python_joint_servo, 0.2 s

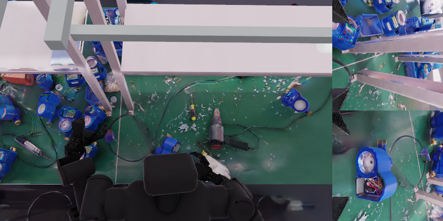R joints 60 -32 2 -144 16 19 32, 185 -105 112, 42 61 -67, 87 -47 12, 103. L joints 22 12 28 -153 -7 72 -48, 374 336 242, 79 -21 -58, -25 -97 0, 108. Camera 25 15 1392, 33 -2 -95, -1 -100 2
right.servo_j([1.049, -0.552, 0.044, -2.521, 0.284, 0.328, 0.558])
right.gripper.move(0.103)
left.servo_j([0.382, 0.206, 0.495, -2.665, -0.117, 1.248, -0.844])
left.gripper.move(0.108)

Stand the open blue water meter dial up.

right.servo_j([1.034, -0.567, 0.087, -2.508, 0.318, 0.325, 0.555])
